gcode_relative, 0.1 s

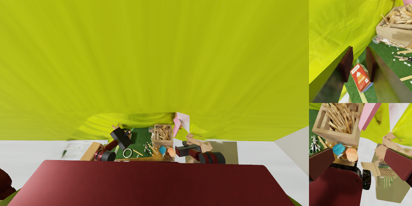R 369 -228 214, 52 9 -85, 18 -98 0, 92. L 473 221 249, 79 -33 -51, -58 -68 -45, 22. Base. Camera 91 -1 965, 73 1 -68, 2 -100 1

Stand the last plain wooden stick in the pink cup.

T2 G91 G1 X-5.6 Y-20.1 Z-34.0 A4.8 B4.4 C-5.7 S21.9
